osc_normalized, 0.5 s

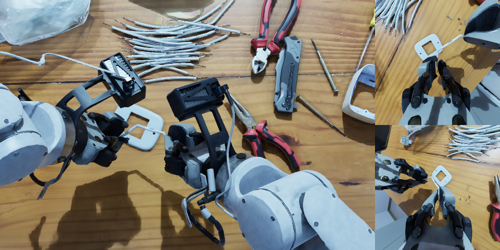R 347 20 91, 49 56 -66, 33 -83 -46, 2. L 359 98 70, 9 -45 -89, -83 -53 18, 2. Camera 216 2 902, 19 -1 -98, -7 -100 0

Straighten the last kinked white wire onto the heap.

[0.010, -0.062, -0.009, 0.122, 0.093, 0.484, 1.00, 0.059, -0.001, 0.017, -0.085, -0.325, -0.407, 1.00]
